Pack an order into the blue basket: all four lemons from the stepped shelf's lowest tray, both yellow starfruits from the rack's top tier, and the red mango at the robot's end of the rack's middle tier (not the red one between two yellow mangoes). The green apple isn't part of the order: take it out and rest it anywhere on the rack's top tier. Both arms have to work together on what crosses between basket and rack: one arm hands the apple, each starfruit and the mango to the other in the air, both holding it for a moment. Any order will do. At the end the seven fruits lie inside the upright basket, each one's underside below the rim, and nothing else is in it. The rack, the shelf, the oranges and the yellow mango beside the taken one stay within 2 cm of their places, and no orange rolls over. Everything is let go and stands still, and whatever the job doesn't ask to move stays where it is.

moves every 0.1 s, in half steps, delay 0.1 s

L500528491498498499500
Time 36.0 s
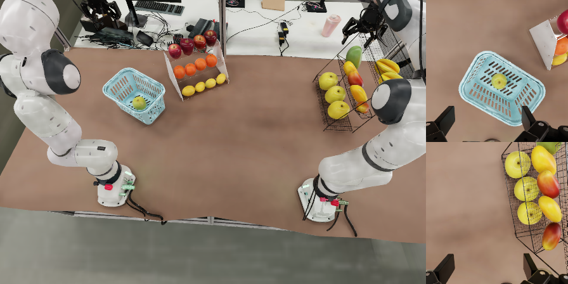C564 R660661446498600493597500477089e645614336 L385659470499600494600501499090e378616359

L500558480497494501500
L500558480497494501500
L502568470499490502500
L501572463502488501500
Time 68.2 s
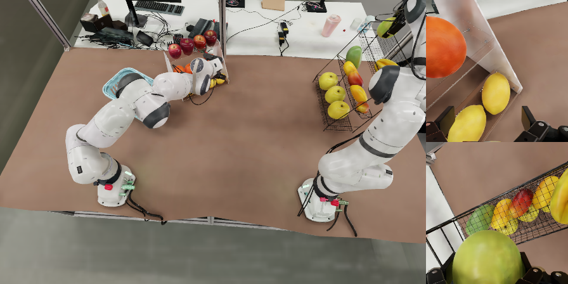C564 R708661474502598521454520414080e656624355 L511756494529578556591495460090e440659369

R503494503 L507504503
R501494503 L507504503
R503496503 L507502503
R501496503 L505502502
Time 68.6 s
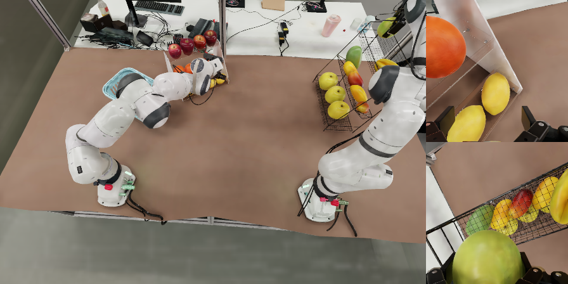C564 R708660474503598521454520413080e656624355 L512756494528578556592495460090e440659369

R501496503 L505502502
R502496501 L505502502
R502496501 L505502502
L505502502
L505502502
L505502502
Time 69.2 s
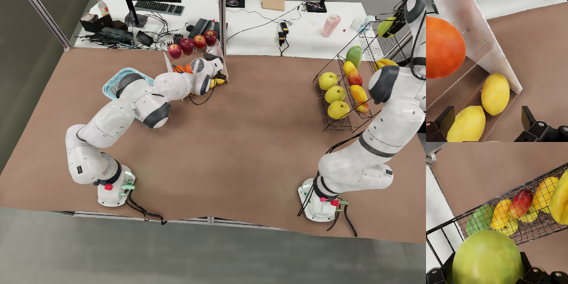C564 R708660474503598521454520413080e656624356 L512756494528578556592495460090e440659369

L504502502
hold
hold
hold
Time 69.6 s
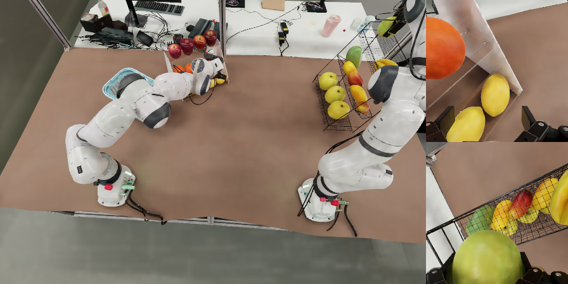C564 R708660474503598520454520413080e657625356 L512756494528577557592495461090e441660369

hold
hold
hold
hold
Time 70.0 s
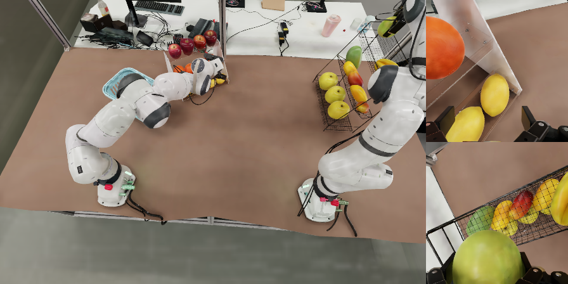C564 R709660475503598520455520413080e657625357 L512756494528578556592495460090e440660369

hold
hold
R504526502502504501490 L509514513500500500480
R509554504502510501490 L518530524500498500480
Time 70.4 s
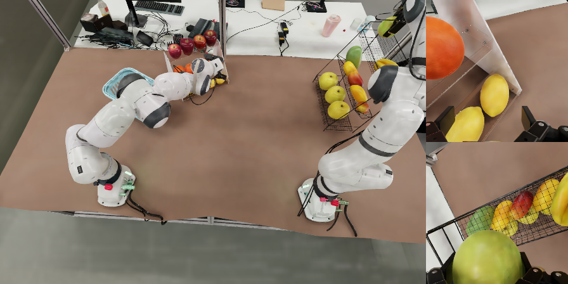C564 R709660475503598520455520413080e657625357 L513756494529577556592495460089e441660370

R513576506502510501490 L524546535500498500482
R514588504504510500490 L526558540500500500492
R505568502504508500490 L523548532
R500560496504508500490 L522542530
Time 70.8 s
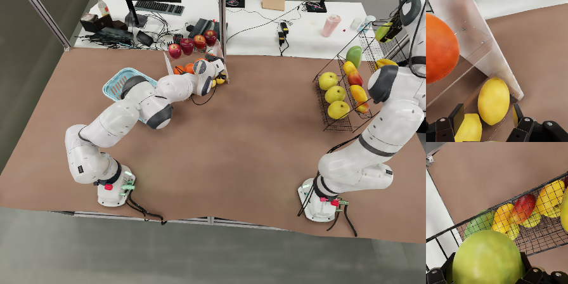C564 R712669476504598520454519413080e657625356 L515761498529577557592495461069e442666372

R494550493504506500490 L519532526
R493542490504506500490 L519526522
R492538488504504502490 L518524519
R492532488504504502490 L515522516
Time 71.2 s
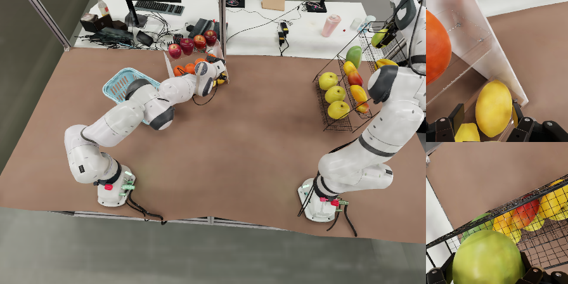C564 R713677477504598519453519414080e656625356 L516766502529576558592495461069e442674376

R492528490 L514520513
R489520491504504500490 L508516510
R489518491 L507514510
R489518491 L507514510
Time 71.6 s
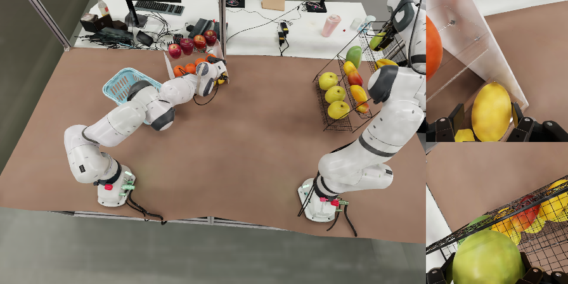C564 R714681476504598519452519414080e656625356 L518768504529576558592494461069e442678377

R490520489 L507514510
R490520489 L504514511
R490516489 L503510508
R487510490 L502508505
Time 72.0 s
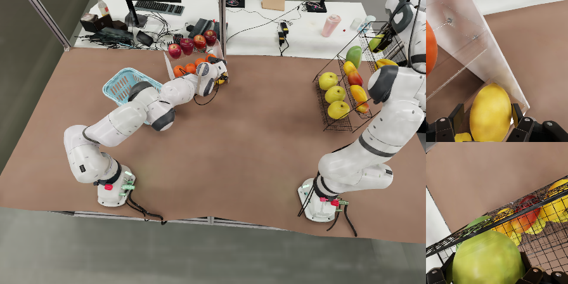C564 R714684476504598519452519414080e656625356 L519770505529576558592494461069e442680378

R487504490 L501504503
R487502490
R487502490
R489502491
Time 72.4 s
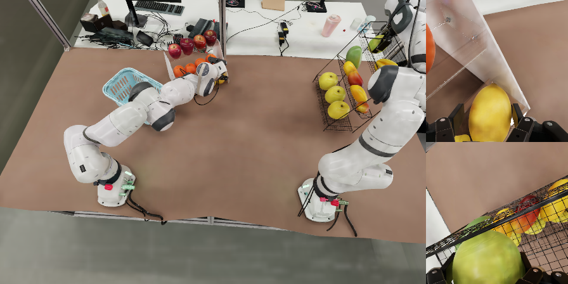C564 R714684476504598519452519414080e656624356 L519770505530576558592494461069e441681379

R489502491
R488506488
R491510487
R492514488
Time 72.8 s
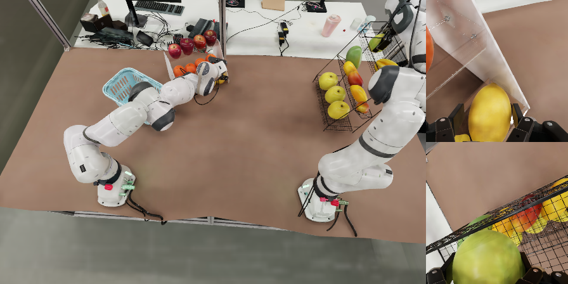C564 R714683476505598521452520415080e656624355 L519771505529577557592494461069e441681379

R492514490
R493514490
R493512490
R493510490
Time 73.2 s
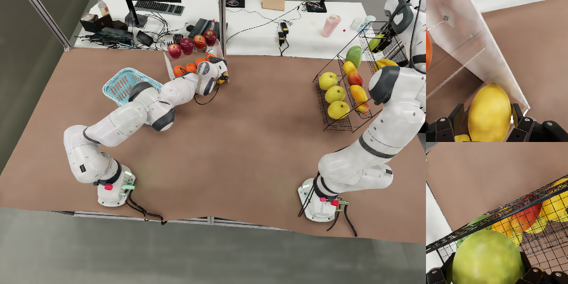C564 R713683476505598521452521415080e655623354 L519771505529577556592494461069e441681379

R493510492
R494508493
R494508493
R494508493
R494508493
R494510493
R494510493
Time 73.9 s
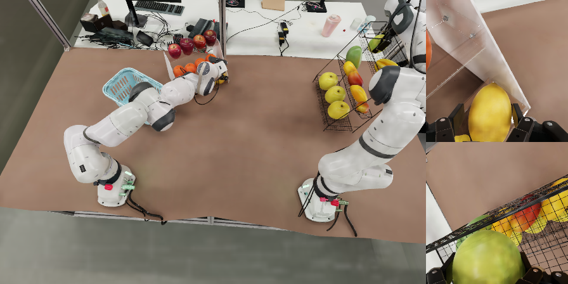C564 R713683476505598521452521415080e655623354 L519771505529577557592495461069e441682379

R494508493
R495506496
R495504496
R497504497
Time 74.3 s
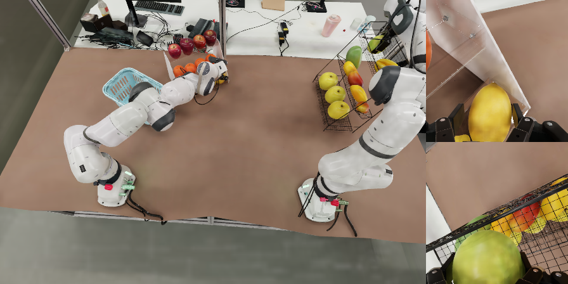C564 R713684476505598521452521415080e655623354 L519771505529577557592495461069e441682379

R497506497
R497506497
R497506497
R497506497
R497506497
R497504497
R497502497
R497502497
R499502497
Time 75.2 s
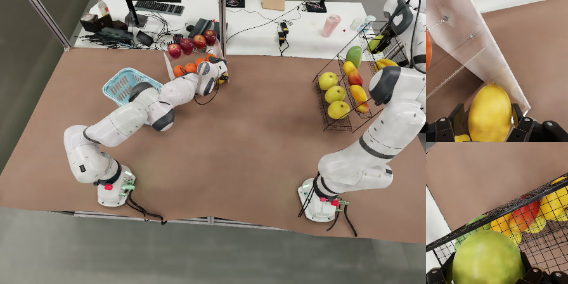C564 R713684475505598521451521415080e655623353 L519771505529577557592495461069e441682379

hold
hold
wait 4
R498502499500500500514 L499500502500500500460
R498502499500500500509 L499500502500500500460
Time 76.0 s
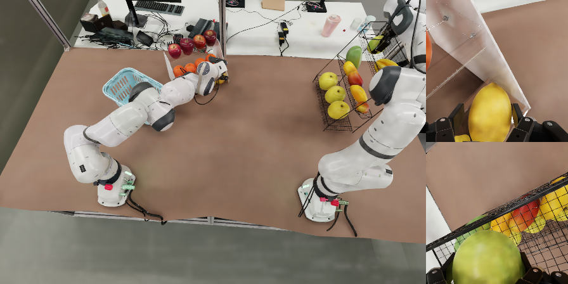C564 R713684475505598521451521415080e655623353 L519771505529577557592495461068e441682379

R498502499500500500509 L500500500500500500460
L503502497498500499460
L504504495498500499460
L504504495498500499460
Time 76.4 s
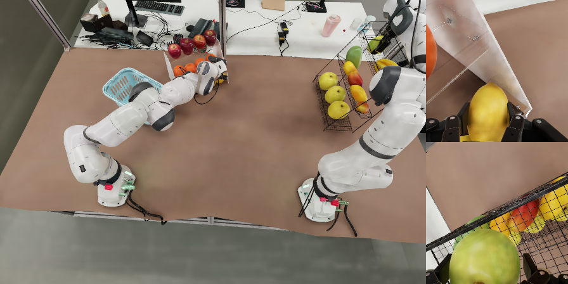C564 R713684475505598521451521415089e655622353 L518770506528577557592495461053e441681379

L504504495498500499460
L504504495
L504504495
L504504495
L504504495
R500484496 L502492490
R499468493 L500478485
R498448490 L499464478
R497432488 L497452472
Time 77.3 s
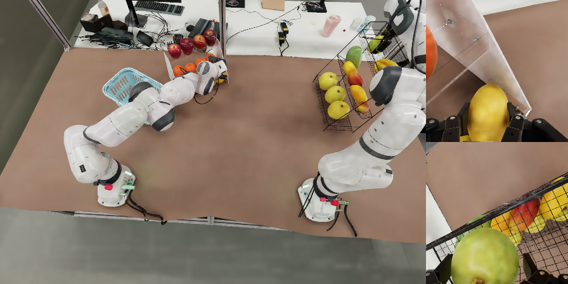C564 R713682475505597522451522416089e655622352 L519770506529577557592495461053e441681378

R495414487 L492436464
R497404488 L487426457
R499408493 L483422451
R500418496 L479420444
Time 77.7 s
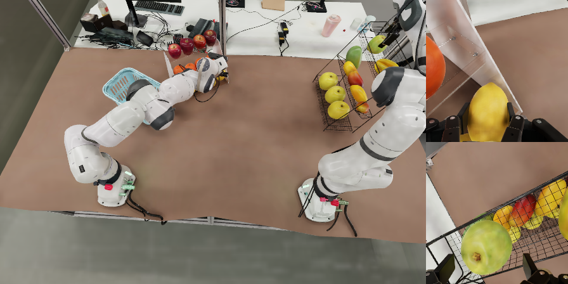C564 R712671472505597523451523416089e654621350 L519761504529576558592494462053e442674376

R502448501 L480446451
R505474504 L481470459
R507494508 L484492468498504505490
R507504510495500502500 L487502476499504506490
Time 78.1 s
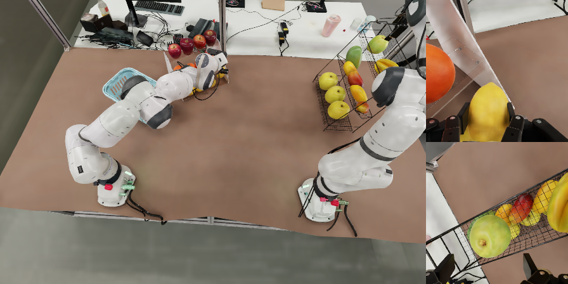C564 R711662471505597523451523416089e655621350 L518752500529576558593493463053e441665372

R507504510 L489502482500504504490
R507502510 L492498483500506504490
R507500508 L496496485500506504490
R507500508 L498494486501506503490
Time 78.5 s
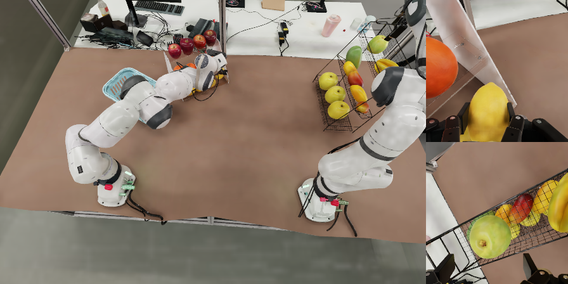C564 R711662471505597523451523416089e655621351 L517753499528577557593493463053e441664371

R506500507 L498494486501506503490
R506500507 L498494486501506503490
R506500507 L498494486501506503490
R506500507 L498492486501506503490
R506500507 L500494487
R507496510 L501496487
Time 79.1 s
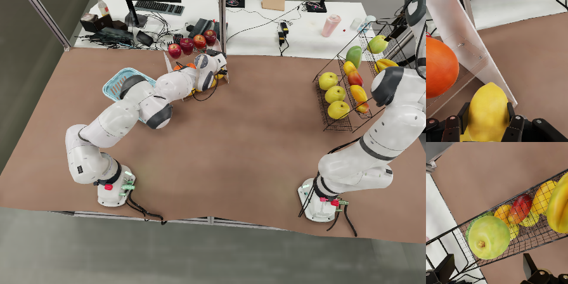C564 R711663471505598521451521415089e655622351 L517753499528577557592494462053e441664371

R506492511 L501498489
R501486512 L501500492
R496484509 L501500492
R495482506 L501498492
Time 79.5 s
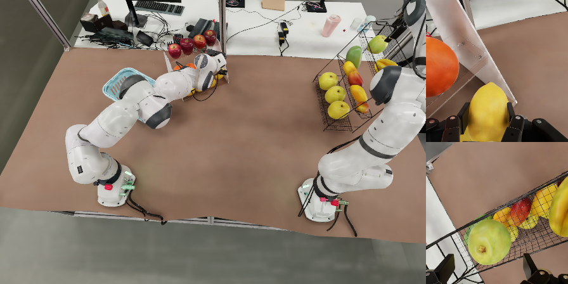C564 R713664472505598520450520415089e656623353 L516752499528577557592494462053e441663371

R495482506 L503498493
R495482506 L503498493
R495484506 L503498493
R495484506 L502500495
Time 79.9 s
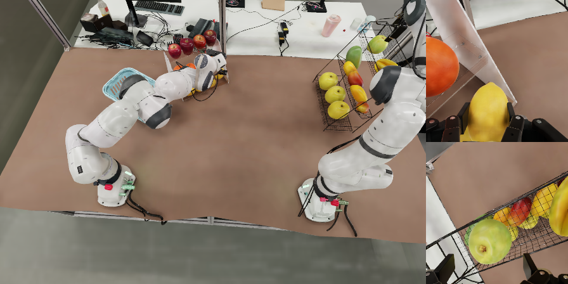C564 R713664472505598520450520415089e656623354 L516752499529577557592494462053e441663371

R495486506 L502500495
R495486506 L502500495
R495484506 L502498496
R496484505
R496484505
R494484504
R493484506
R493484506
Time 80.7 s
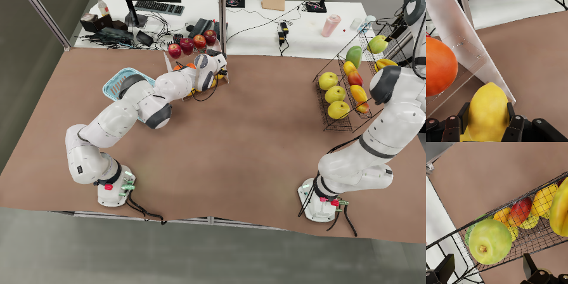C564 R713664472505598520450520415089e656623354 L517752498529577557592494461053e441663371

R493484506
R493484506
R493484506
R494488504
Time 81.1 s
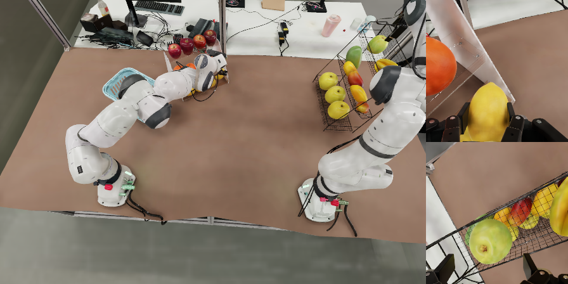C564 R713664472505598520450520415089e656623354 L517752498529577557592494461053e441662371

R494492504
R495496502
R496498500
R496498500
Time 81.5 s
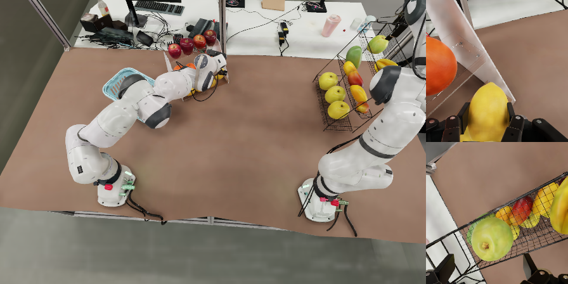C564 R713662472506598521451521415089e656623354 L517752498529577557592494461053e441662371

R507492484508504510500 L483492484496502498490
R520486465514510517500 L468482470491504496490
R531480446522518525500 L447472452488506492490
R533478427524522529500 L432460441484508491490
R524482434522518523500 L436464442484508491490
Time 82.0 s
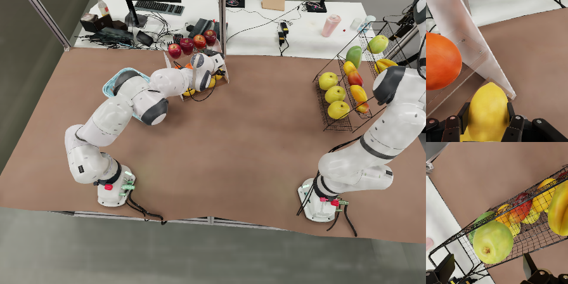C564 R717660469499597525444521420089e658622351 L513751495532578554591492459053e437656371

R515486428523518526500 L430462437484508493490
R510490425525520527500 L426462436482506492490
R506496434522518523500 L433470445485504493490
R508498425522520525500 L426470445485504493490
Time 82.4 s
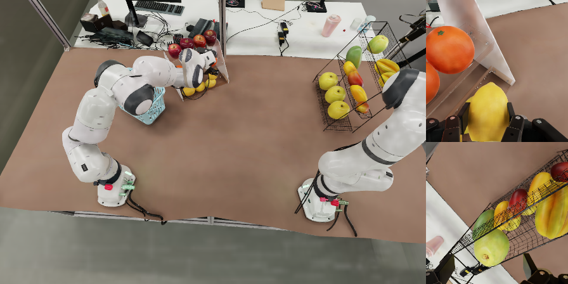C564 R722656460490593535434520428089e658618342 L505744488537580547588485455053e426643372

R506496419521522527500 L422470445483504494490
R503500427520520524500 L429476452485502495490
R502500419519522526500 L424474450483502494490
R500502414520524529500 L420472448483502494490
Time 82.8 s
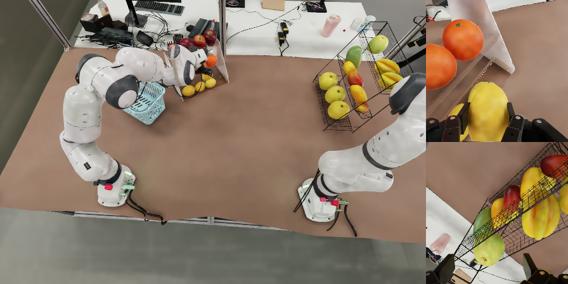C564 R725654450483588543425517436089e657615332 L496739482541581542586481452053e417633370

R496504426517522525500 L429478454483502494490
R495508419516526527500 L425476453483502494490
R492510415515528529500 L421474451483502494490
R490512425514526526500 L431478458483502494490
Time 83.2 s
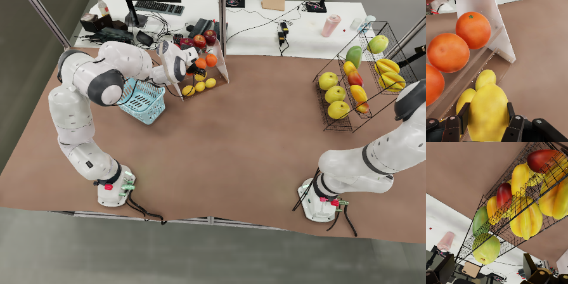C564 R727653439477583551417511445089e655613323 L486734476543582537584478451053e408626366

R486516419514528528500 L428474456483502494490
R484518414513530530500 L424472454483502494490
R482520424512528527500 L434476461485500493490
R479524420512530527500 L429476459485500493490
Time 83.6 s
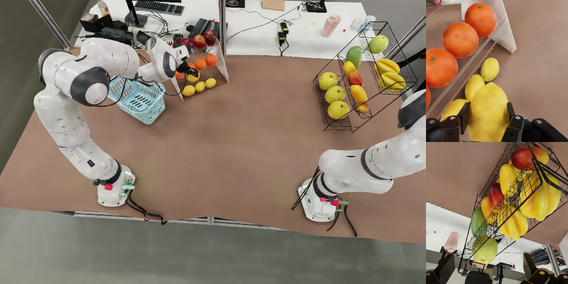C564 R728653426473577558410501457089e651611313 L475729469545584530582475449053e399619360

R476528419511532529500 L425474457484500493490
R473530428510528526500 L433478463485498493490
R470536427508530526500 L427474462485498493490
R468542426507534527500 L423474461485498495490
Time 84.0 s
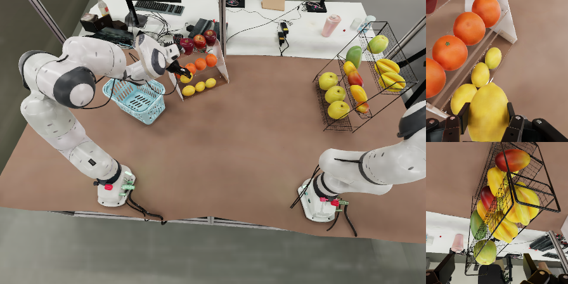C564 R727654416472573563406491468089e647611305 L467726464546585526581472449053e392616355

R467540437506530525500 L432478467486498496490
R464548435504532526500 L425476466486498496490
R462552434504536526500 L418476463486498496490
R464552444503532523500 L427480467488498497490
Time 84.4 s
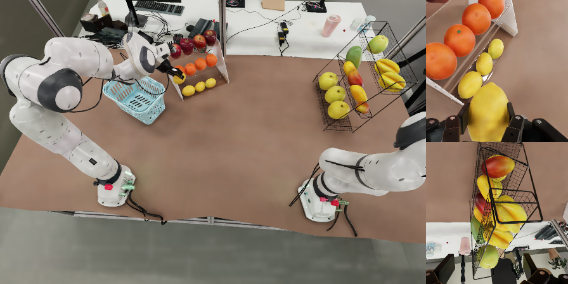C564 R725658407473569567404480481089e642613297 L457722458547585523580469449053e386613348

R459560446501534522500 L422478464487498499490
R454566446499536522500 L421478462487498499490
R458562457498532519500 L430480466488498497490
R456570456496534518500 L425480466488496497490
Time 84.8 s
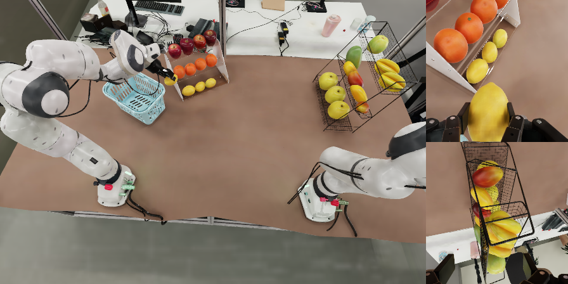C564 R723663399476567570405469496089e635615290 L447719453547586519580468449053e379611341

R456576456494538517500 L421480462488496497490
R460574462493534515500 L429482468488496497490
R457582463492536514500 L424480465487496499490
R458588466490538513500 L421480462489496499490
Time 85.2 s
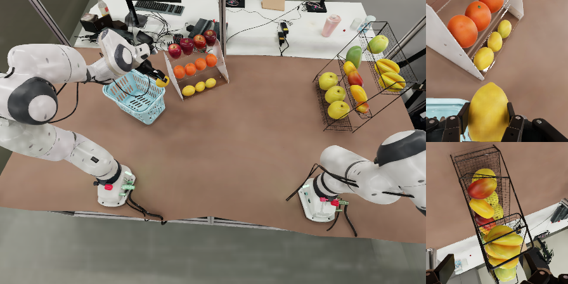C564 R719670393481567572409461512089e627617285 L436717447546587516580467450053e374610334

R463582470491534511500 L431482469490496498490
R463588470489536510500 L428482465490494498490
R467592472489540510500 L423484463490494498490
R470584475488534508500 L432486467490494498490
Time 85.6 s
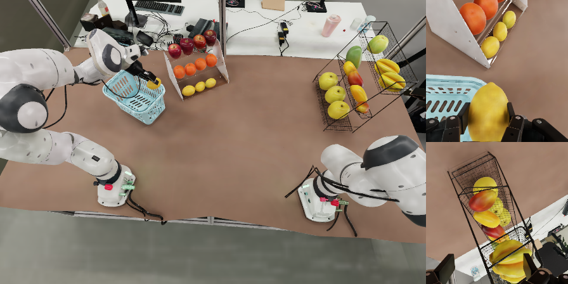C564 R716679390487569571415456528089e620620284 L426716442545588514580468450053e370611326

R470590480489536506500 L426486464490494498490
R472596480487540505500 L423484463489494499490
R475588482489536504500 L432486467489494499490
R476592485488538503500 L428486465492492499490
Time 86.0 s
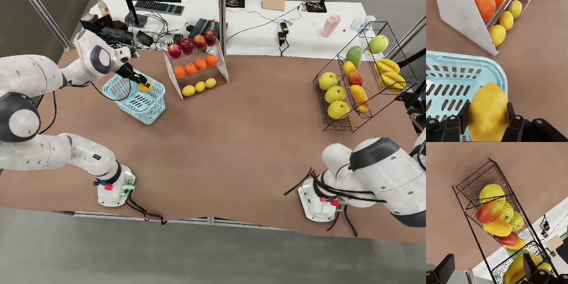C564 R713689389496574567423455545089e613622284 L415715436543590512581468451053e367612318

R480592486488540501500 L423486463492490499490
R483584488491536500500 L432488467492492499490
R489582506494528499500e471504531 L430488466492490499490
R494574519496520498500e492490538 L435488468494492499490
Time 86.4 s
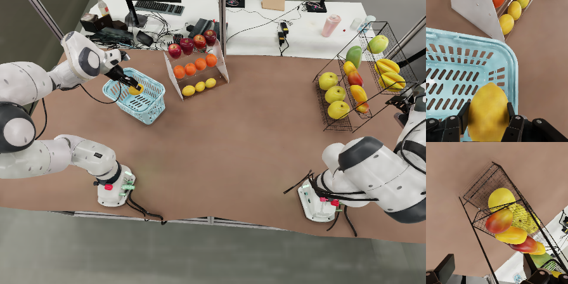C564 R711700390505578562433456560089e609623287 L403714430540591511583470453053e365614310

R502570525496516498500 L439490470494492499490
R506564516496512498500 L453490478495492498490
R509558513496510498500 L462490483495492498490
R508550512498506499500e522482530 L468490488493492497490
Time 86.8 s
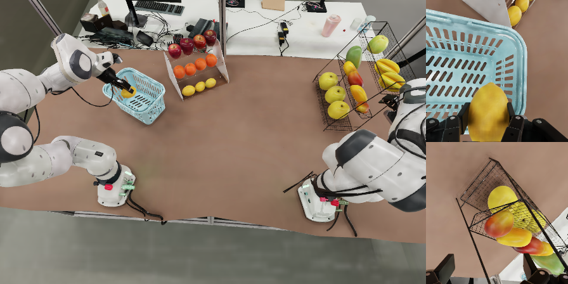C564 R711705395508578561437457564089e609621292 L396714426538592511584471454053e364615305

R504544515e520484529 L472492489493494497490
R505538513 L475492493494494495490
R512532508 L476492496494494495490
R514530504498502495500 L477490496494494495490
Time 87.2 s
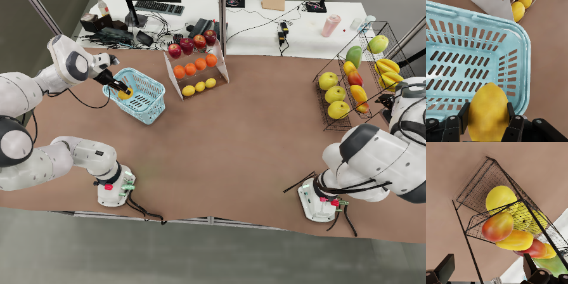C564 R710709399508579561438456565089e612619295 L393714424536592511585472454053e365616302

R514528502498502495500 L477490496495494496490
R512530503498502495500 L479490497495494496490
R511528501 L483490499495494496490
R507528499e505494518 L487490500494494495490
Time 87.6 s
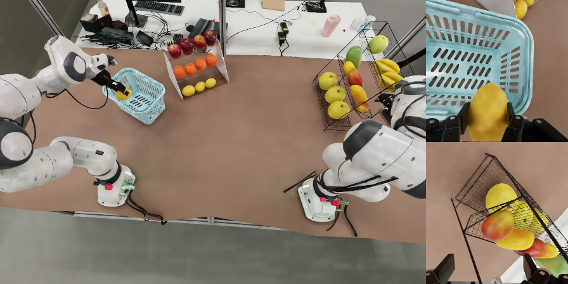C564 R711710400508578562438456565089e614617297 L391714423536593511585473455053e365617300

R503528497e504496515 L490490502494494493490
R504528495495502496500 L492490503494494493490
R502530495 L492490503494494493490
R502530495 L492490503494494493490
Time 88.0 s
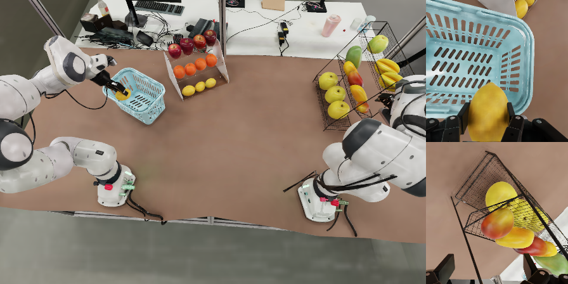C564 R712709401509578562438456565089e614617298 L390714422535593511585473455053e365617300

R501530494 L492490503494494493490
R501530494 L491490505494494493490
R501530494 L491490505494494493490
R501530494 L495490506495496496490
R501530494 L497490507495496496490
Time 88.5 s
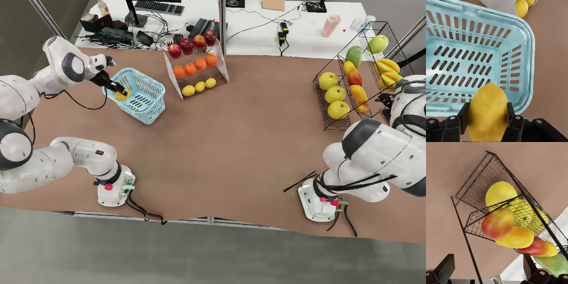C564 R712709401509578562438456565089e614617298 L390714422536593511585472456053e364617300

R501530494 L499490506495496496490
R501530494 L499490506495496496490
R501530494 L499490508495496496490
R500542504496502498485 L515508525495496496490
R500554513496502498485 L531526543495496496490
R500500500500500500487 L500500500500500500490
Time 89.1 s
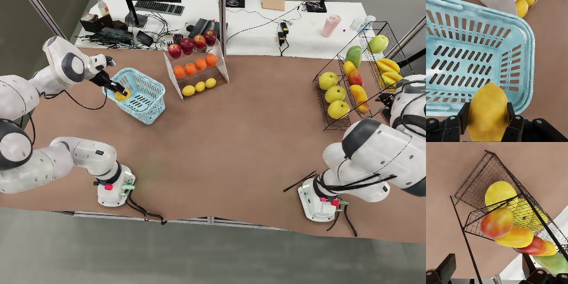C564 R712708402509577563437455564081e614617298 L390715422536593511585472456053e364617300

R500500500500500500500 L500500500
R499506497 L494492499
R499506497 L497492501
R499506497 L497494503
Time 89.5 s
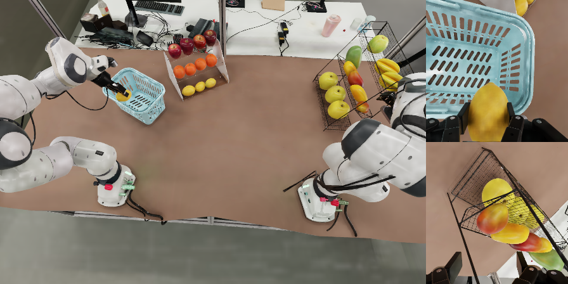C564 R712706402509577564437455563073e613618298 L391716422536593511585473455053e364617300

R499506497 L496494505
R499506497 L495496506
R499506497 L495496506
R499506497 L495496506
R497506488 L497496507
R497506479 L497496507
R499512473 L497494507
R501520470498502499500 L497496507
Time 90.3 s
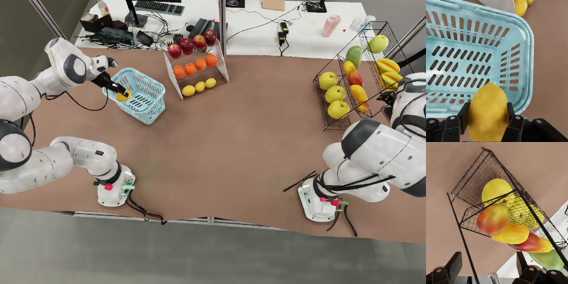C564 R712706402509577564437455563073e613618298 L391715421536593511585473455053e364617299

R502526472496502498500 L497496507
R502530477495502498500 L497494507
R504532482495502498500e493500515 L497494507
R505532485495502498500e496498518 L497494507
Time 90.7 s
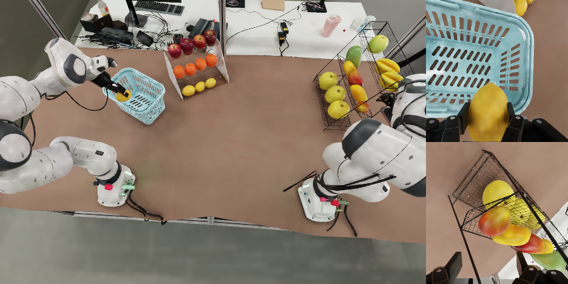C564 R712708402508577563438454564074e613617298 L391715421536593511585473455053e364617299

R506536487493504497500 L497496507
R504542491493502497500 L497496507
R504542491493502497500 L497496507
R504542491493502497500 L497496507
